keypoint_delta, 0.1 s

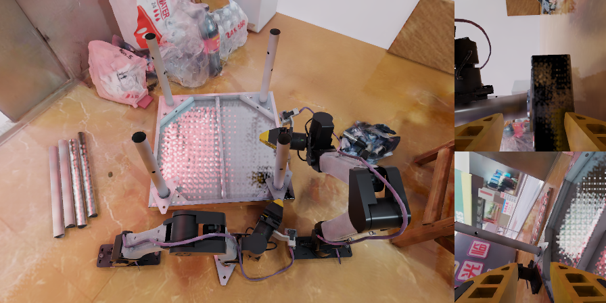R 120 684 461, -98 8 18, 14 92 37, 27. L 173 821 282, 53 -1 85, 0 100 1, 50. Camera 900, 0 86 51, 100 0 0

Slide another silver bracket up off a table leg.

R500500500500500499500500499 L500500500499495500500504500
